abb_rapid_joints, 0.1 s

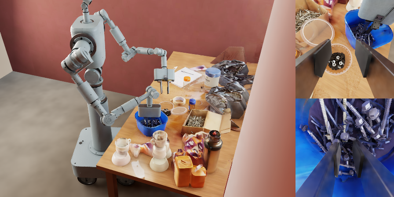R joints 127 -72 -125 -83 35 105 -59, 385 -251 37, 0 0 -100, 100 0 0, 20. L joints -120 -93 136 -84 -48 70 29, 498 -51 197, 3 -71 -70, -98 -17 13, 43. Base. Camera 406 -1745 1294, -2 83 -56, 100 2 0
T_ROB_R: MoveAbsJ [126.8,-71.7,-125.1,-83.1,34.9,104.5,-58.8], vmax, fine, tool0;
T_ROB_R: g_MoveTo 19.9;
T_ROB_L: MoveAbsJ [-120.1,-93.1,136.5,-83.8,-48.1,70.4,28.6], vmax, fine, tool0;
T_ROB_L: g_MoveTo 42.6;
Set_base [0.0,0.0,0.0];

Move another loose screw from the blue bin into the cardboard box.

T_ROB_R: MoveAbsJ [126.4,-71.7,-125.2,-83.4,34.9,104.5,-58.8], vmax, fine, tool0;
T_ROB_R: g_MoveTo 19.0;
T_ROB_L: g_MoveTo 42.3;
Set_base [-0.1,0.0,0.0];
